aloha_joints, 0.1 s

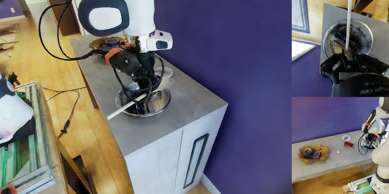R joints -21 14 2 -149 3 166 -31, 421 -146 88, 5 0 -100, -17 99 -1, 29. Camera 199 -530 439, 38 67 -64, 84 -53 -6
[-0.371, 0.242, 0.038, -2.598, 0.044, 2.898, -0.533, 0.33]

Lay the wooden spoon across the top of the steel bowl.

[-0.371, 0.241, 0.037, -2.596, 0.044, 2.887, -0.532, 0.35]
